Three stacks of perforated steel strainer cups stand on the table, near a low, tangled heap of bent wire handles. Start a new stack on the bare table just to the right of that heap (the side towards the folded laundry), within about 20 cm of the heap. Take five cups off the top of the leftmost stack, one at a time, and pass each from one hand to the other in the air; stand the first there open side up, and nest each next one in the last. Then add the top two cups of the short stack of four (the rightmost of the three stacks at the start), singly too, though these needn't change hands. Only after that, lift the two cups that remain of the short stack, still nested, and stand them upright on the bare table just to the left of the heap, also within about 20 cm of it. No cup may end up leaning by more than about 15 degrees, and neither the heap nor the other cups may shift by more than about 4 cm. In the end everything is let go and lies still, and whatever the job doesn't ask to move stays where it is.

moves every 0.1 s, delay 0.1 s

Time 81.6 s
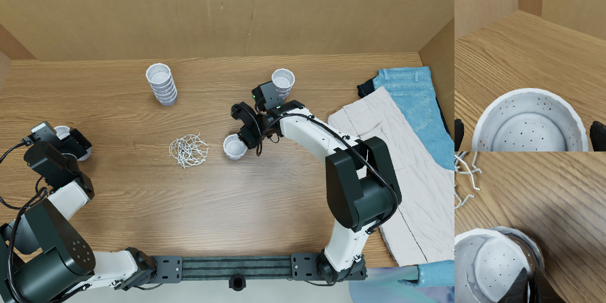C570 R512687327454588512564524573005 L378668322445540573580500560090

L499500504
R500498501 L500500503
R500498501 L501499502
R500498501 L501500502
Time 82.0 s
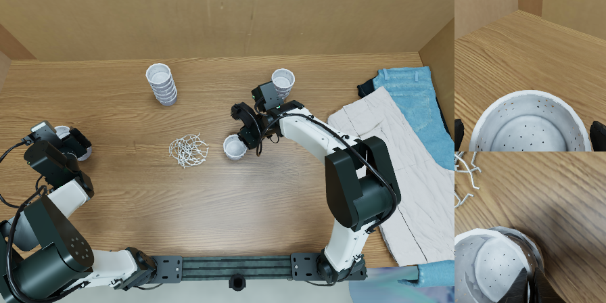C570 R513687327454588511564524573005 L377668322445540573580500560090

R500498502 L501500502
R500498501 L501500502
R499498501 L501500502
R499498501 L501499502
R500498501
R500498502
R499498502
R499498502
R499498502
R499498502
R499498502
R499499502
R499499502
hold
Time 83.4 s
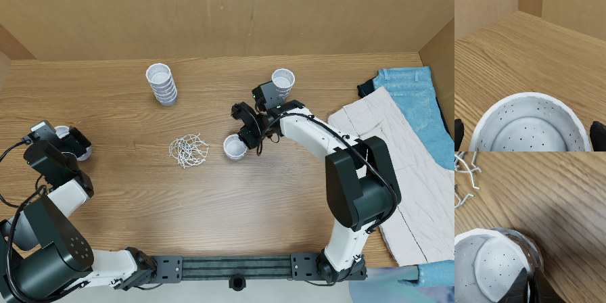C570 R513687327453588512564524573005 L377668322445540573580500560090

hold
hold
R500500500500500500527 L500500500500500500470
R500500500500500500527 L500500500500500500470
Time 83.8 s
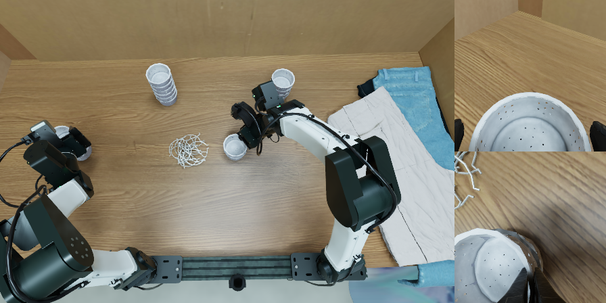C570 R512687327453588512564524573013 L377668322445540573580500560076

R500500500500500500518 L500501500500500500484
L500501500500500500486
L500500500500500500486
L500501500499500500486
R499493501502500500500 L500492500501500502490
R499486503504500501500 L500484500503500503490
R498472505507500503500 L500467499507500505490
R497458507510500504500 L500450498510500508490
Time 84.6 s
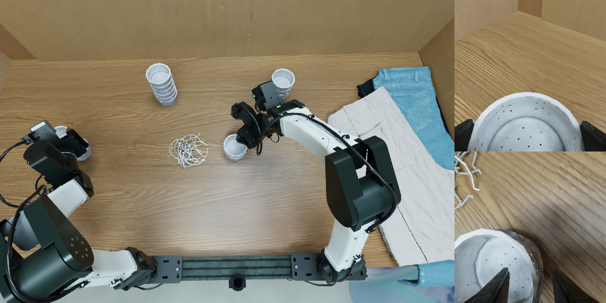C570 R512687327453588512564524573031 L377668322445539574580500560075

R493444502510501504500 L515446496509501508490
R489437496508501503500 L531453493506501505490
R481435486504503501500 L549472489502509503490
R473437478502506500500 L561489485500516501490
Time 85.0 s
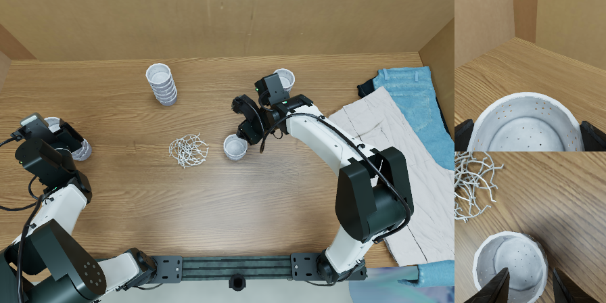C570 R511672326452586515564523574031 L384651322446529579583501556075

R468439472500508500500 L563504483497524500490
R469441471500510499500 L566508487496530501490
R473447474500512499500 L567509490497535502490
R475452475501512499500 L570509490497538502490
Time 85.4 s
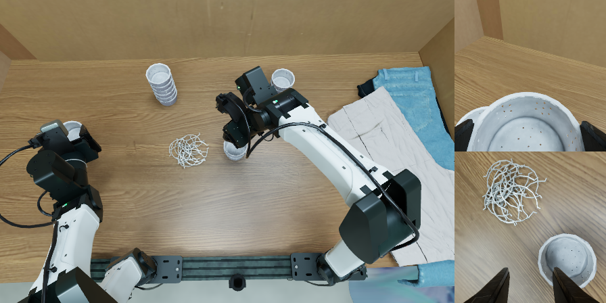C570 R499656316453588513566524571031 L401651318466531589593501536075

R479468479501511499500 L572511489497539502490
R481481483501510500500 L572511488498539502490
R488496489502508500500 L573511487499540502490
R492505494502507500500 L574512486498540502490
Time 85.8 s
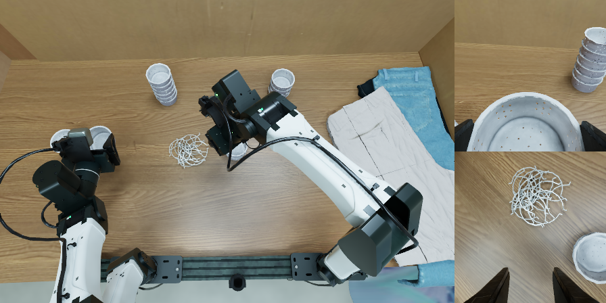C570 R491651310454588514570525567031 L420653315500534594600500500075

R498508496502505499500 L574512485499540502490
R502512493500504497500 L573510484500540502490
R503508494501503498500 L571510482500539502490
R503506494501503498500 L569509481500539502490
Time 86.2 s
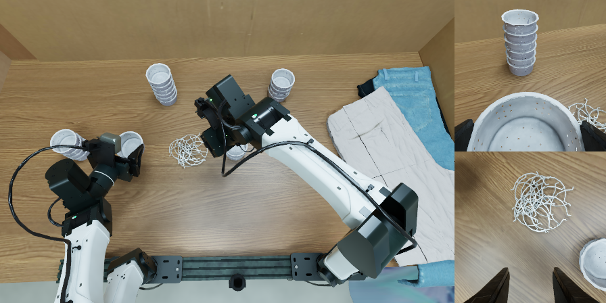C570 R490653310454587517571525566031 L441657312535538585593498463075

R504504494500503498500 L567507482502539502490
R504502494501502498500 L565503485503538502490
R503502494 L561499486504533501490
R503502494 L558499486505527501490
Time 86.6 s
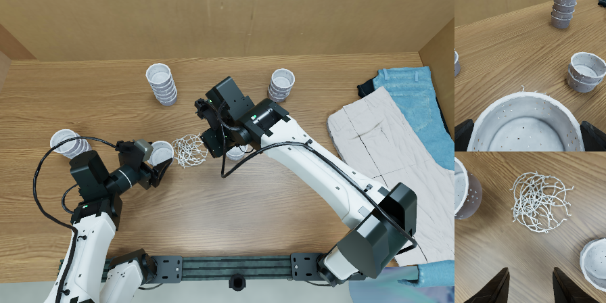C570 R490654310455588517572525565031 L462661307564541565572496431075

R503499496 L550500487504518500490
R502496498 L543502489503510500490
R502495500 L533508488499503500490
R501497500 L526514487495499499490
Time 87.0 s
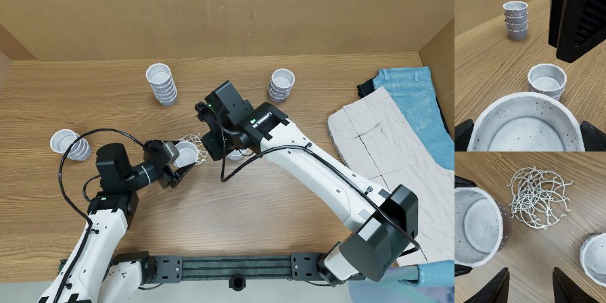C570 R491654309456588518573523564031 L478660305575537555558502419075

L516511490495497500490
L510509492496497500490
L504508493497497500490
L502507493498498500490
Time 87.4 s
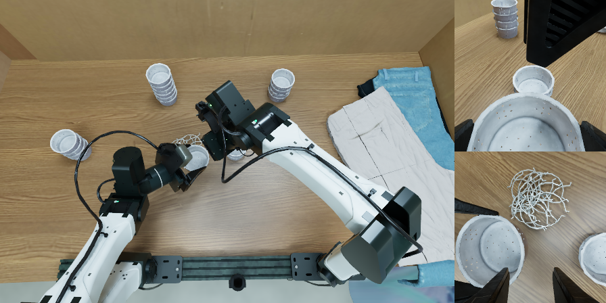C570 R491654309456588518573523564031 L483661304574538555559500419075

L501506493
L501505493
L501505493
L501505493
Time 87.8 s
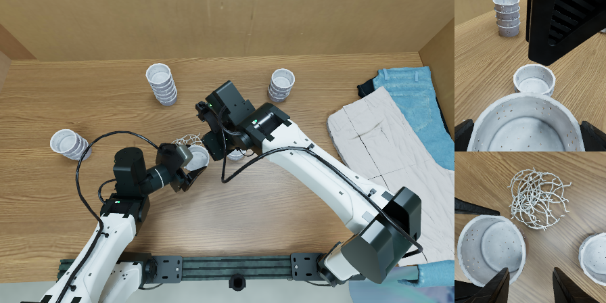C570 R491654309456588518573523564031 L482662304574539555560500420075

L501504494
L501502497
hold
hold
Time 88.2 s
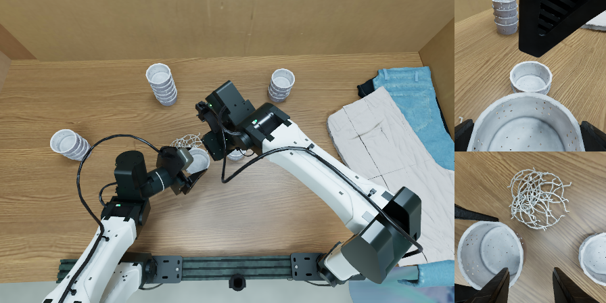C570 R491654309456588518573523564031 L483662303574539555560499420075

hold
R496506499
R492510498
R489516496
R489520495
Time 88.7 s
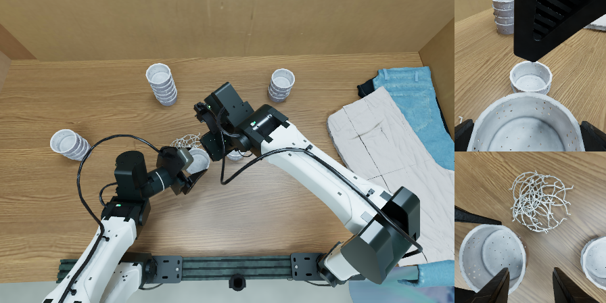C570 R488654309454587519572523566031 L483663303574539555560499420075

R492523496497502498500
R494526497497502497500
R495526498497502497500
R497525498497501497500
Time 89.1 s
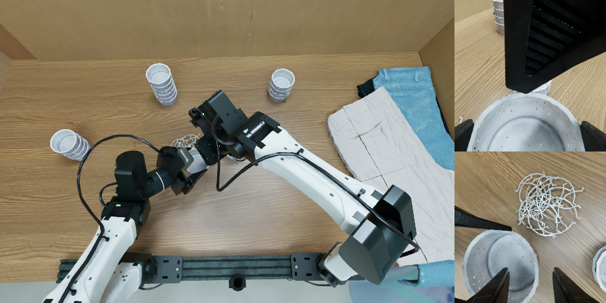C570 R485659307454586519572524566031 L483663303574539555560499420075

R498523499497501498500
R499521500497501498500
R499519499497501498500
R499517499497501498500
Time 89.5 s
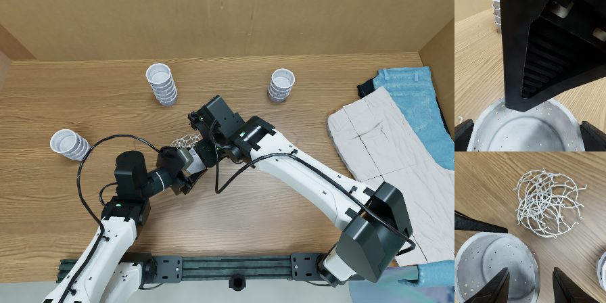C570 R485662307454586519572524566031 L483663303574539555560499420075

R500515499497501498500
R500513499498501498500
R500513499498501498500
R500512499498501497500
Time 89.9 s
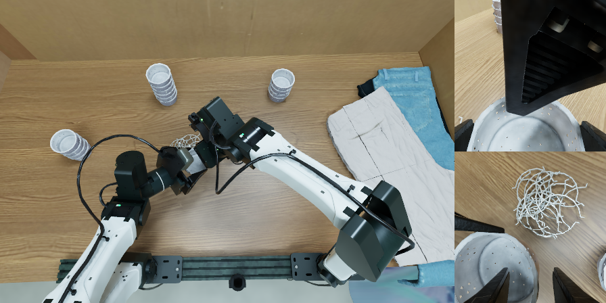C570 R485663307454586519572524565031 L483663303574539555560499420075

R499510499498501498500
R499509500
R500505500
R500502501
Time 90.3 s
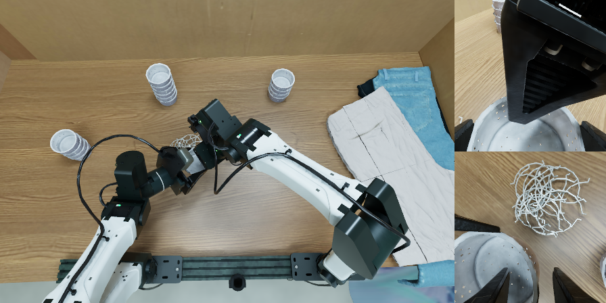C570 R485665307455588518573524565031 L483663303574539555560499420075

hold
hold
hold
R500499500500500500468
R500499500500500500468
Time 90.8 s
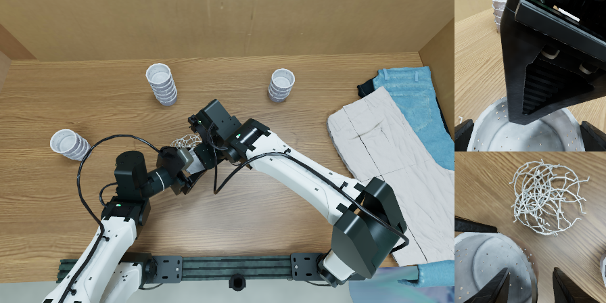C570 R485666307455588518573524564010 L483663303574539555560499420075

R500499500500500500490
hold
hold
hold
L500500499500500500517
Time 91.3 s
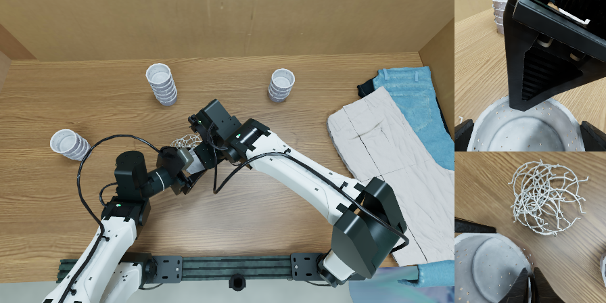C570 R485666307456588518573524564005 L483663303574539555560499420075

L500500499500500500517
R506499505 L491500495500500500513
R513499510 L483501492
R523499518 L471500490500499500500
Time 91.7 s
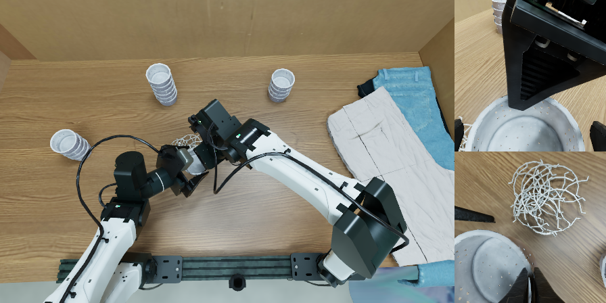C570 R485666307456588518573523565005 L481663301573540555561498421090

R531497525500499501496 L463499490501498500500
R538495529501496502496 L455497493503491500500
R539493530502492503496 L450493497505485501500
R537492530503490504496 L447493499505478501500
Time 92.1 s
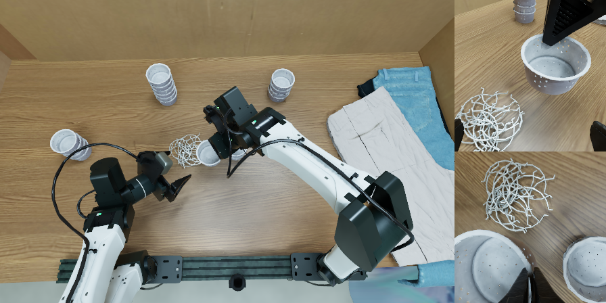C570 R498667316458589518574522564005 L465662300565540564571497430090

R534490530504489504496 L446497500502473501500
R527494529505489505496 L445501502500470500500
R522498527505489505496 L442502505498467499500
R513507518504491505496 L439504507497465498500
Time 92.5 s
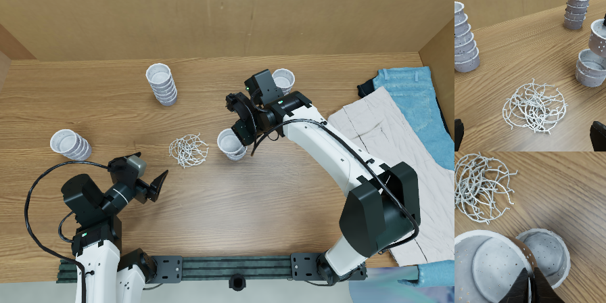C570 R511668325456588517569521569005 L448660301542537583588502453090

R505513512503493505496 L437504507497463497500
R499514506502495505496 L435505507496462496500
R500519498499497503496 L434506505496461496500
R502518496498498502496 L432507505496460496500
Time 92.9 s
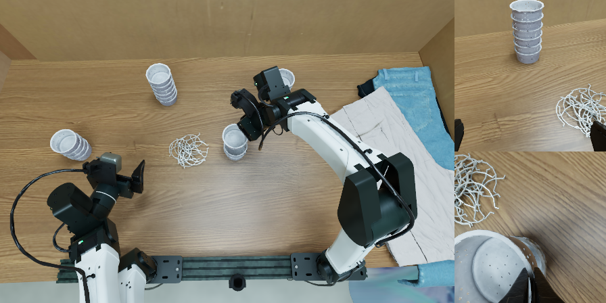C570 R512672328453587518564519574005 L430659304512536593599503487090

R502514497498499502496 L430508504496459496500
R502508498498500502496 L429509504496458496500
R502505498498500503496 L427506505497457496500
R502504498498500503496 L427502507498458498500
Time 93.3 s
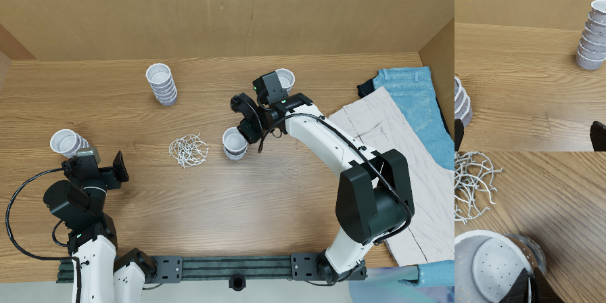C570 R512675328454587518564519575004 L412663306479540589597500523090

R502503498498500503496 L427496509500460500500
R502502499498500502496 L436495511501468501500
R502502499 L444497511501476500500
R501502499 L455498511501484500500
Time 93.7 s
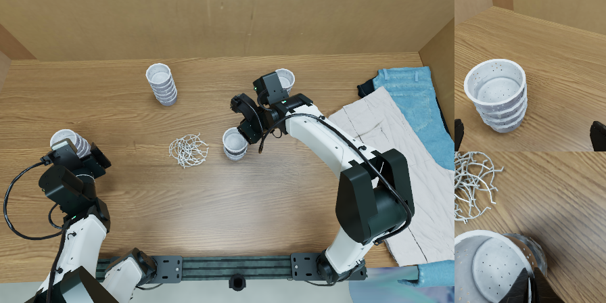C570 R512675328453587517564520575004 L394665310452541578586501552090

R500502499 L463498512501490501500
L470497509501493501500
L476497508501495501500
L482495505501495501500
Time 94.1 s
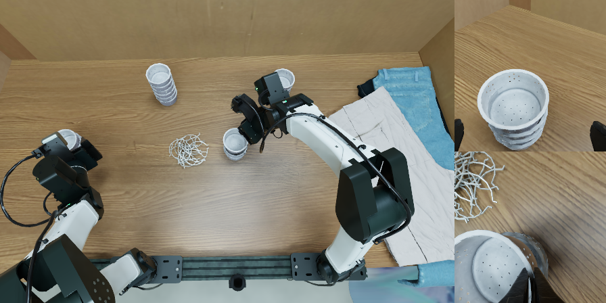C570 R512676328452586516563522574004 L388666313449542575583500556090

L485494503501496501500
L487494502501496501500
L487494501501496501500
L487494501501496501500
L487494501501496501500
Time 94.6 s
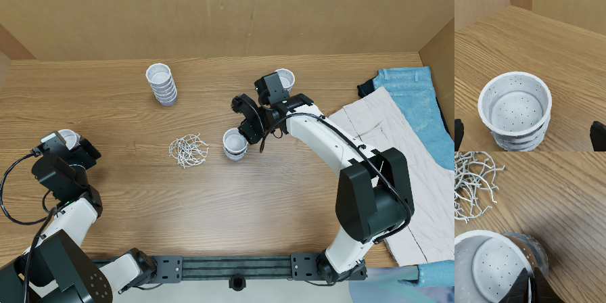C570 R512676328452586516563522574004 L386666314448541575582501557090

L489496501501497501500
L493498500
L497499500
L499498500
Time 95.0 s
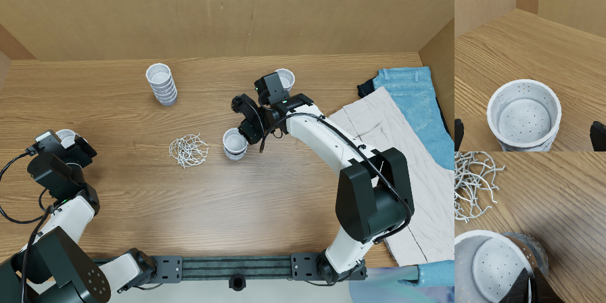C570 R512676328452586516563522574004 L384665314446540574581501559090

hold
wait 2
R502501501 L496504504
R503502501500501500496 L493508507
R503505501499501500496 L492514510
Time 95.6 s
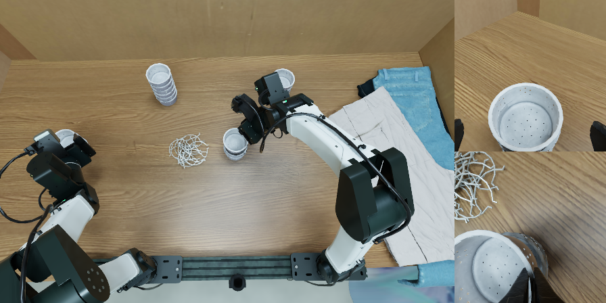C570 R512676328452586516563521574004 L382665315445539574580501559090

R502507499 L492516510
R501509498497501499496 L493515510
R501510497496500499496 L493513510
R501510497496500499496 L494512509
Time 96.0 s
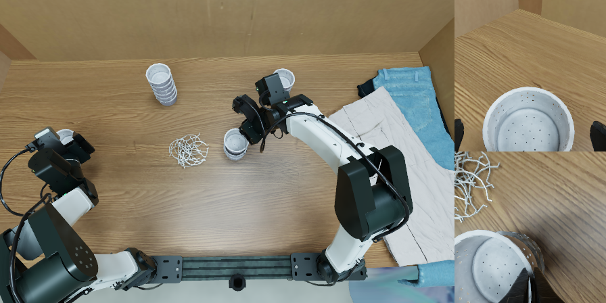C570 R513678328453587515564522574004 L379670319445539574580501560090

R501509497497500499496 L495511508
R501505498 L497509507
R500504498498500499496 L498508506
R500503498 L499507505
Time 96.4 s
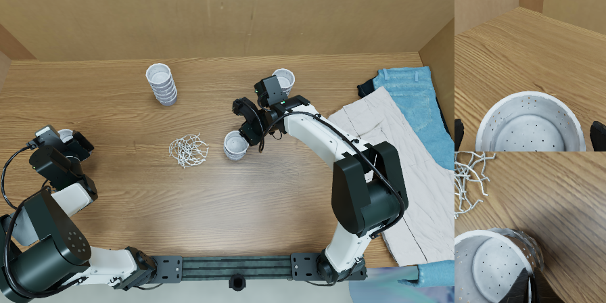C570 R513681328453587513564523573004 L377672321445540573580501560090

R500502498 L500506504
L501505503
L502504502
L502503502
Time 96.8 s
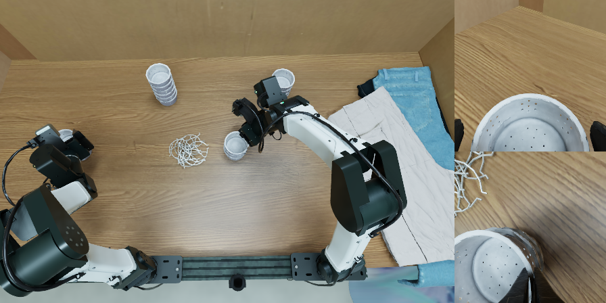C570 R513682327454588512564524573004 L377673322445540573580501560090

L502503501
L502503501
R499498500 L502503501
R499498501 L502503501
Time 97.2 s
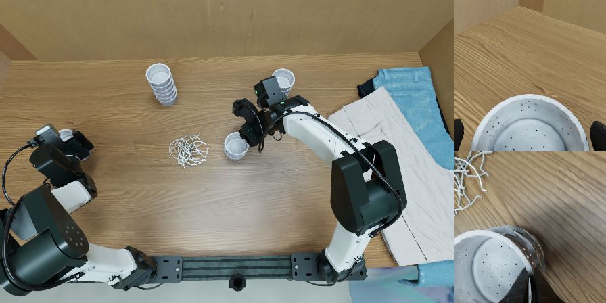C570 R513682327454588512564524573004 L377673322445540573580501560090

R499498501 L502502500
R499498501
R499498501
R499498501
R499498501
R500498501
R500498502
R500498502
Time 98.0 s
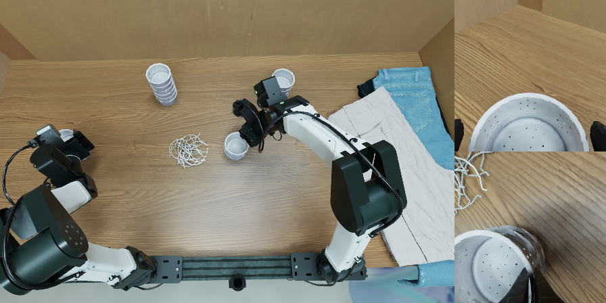C570 R513682327454588511564524573004 L377674322445540574580500559090

R499498501
R499498501
R500498501
R500498502
R500498502
R499498501
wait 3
R500500500500500500528 L500501500499500500470
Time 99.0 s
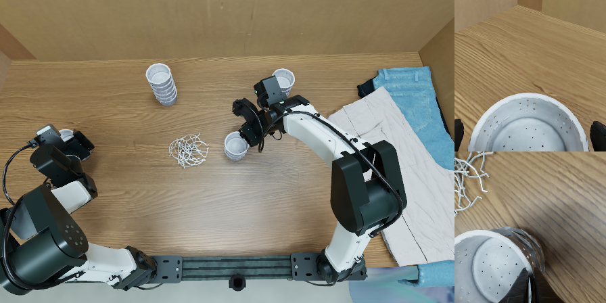C570 R513682327454588512564524573004 L377674322445540574580500559090

R500500500500500500528 L500501500499500500470
R500500500500500500518 L500500500500500500484
L500500500500500500487
L500501499499500500487
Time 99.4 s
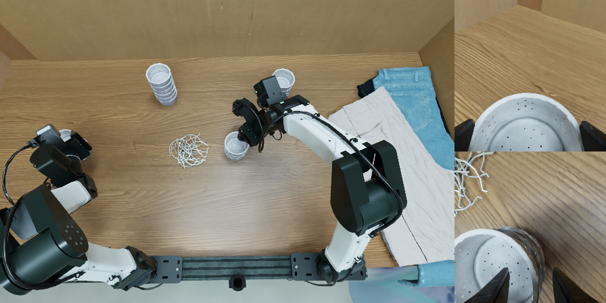C570 R513682327454588512564524573031 L377674322445540574580501559074

L500501499500500500487
R500492502502500501500 L500492500501500501490
R499486503504500502500 L500484500503500502490
R498472504507500503500 L499467500507500505490
R497458505511500505500 L499450501510500508490
R493447500509501504500 L514448498509500507490
R490445493506501503500 L528454494505501504490
R483446485501504501500 L547469491502509502490
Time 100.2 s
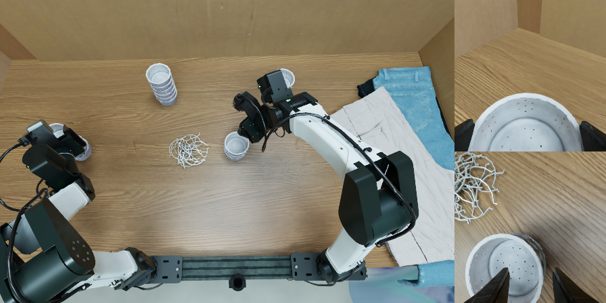C570 R513669327452586518564521574031 L380661322444532577581501558074

R474446477499505500500 L557477490502516502490
R468446473498507500500 L560486490501524501490
R468446472498509500500 L563492493499530501490
R471452474498510500500 L565493495499535501490
